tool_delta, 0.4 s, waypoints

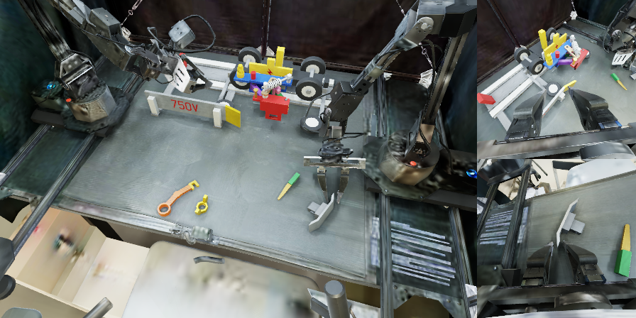R 240 693 380, -4 60 -80, -94 24 23, 21. L -96 526 657, 71 57 42, 51 0 -86, 45. Camera 708, -1 81 59, 100 1 0

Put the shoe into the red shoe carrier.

R500500500500500500479 L499500500499500501499
